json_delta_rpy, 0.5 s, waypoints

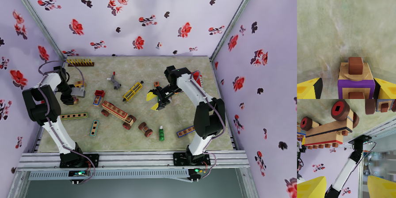R 251 -79 187, -30 76 -57, -91 -42 -8, 48. L 373 413 23, 1 1 -100, -100 -9 -1, 57. Camera -121 -44 912, 48 -3 -88, -2 -100 2

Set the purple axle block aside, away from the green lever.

{"right": {"position": {"x": 0.0, "y": 0.1, "z": 0.1}}, "left": {"position": {"x": -6.0, "y": -2.0, "z": -4.9}, "rotation": {"roll": -0.4, "pitch": 1.0, "yaw": 0.0}, "grip": 0.57}}
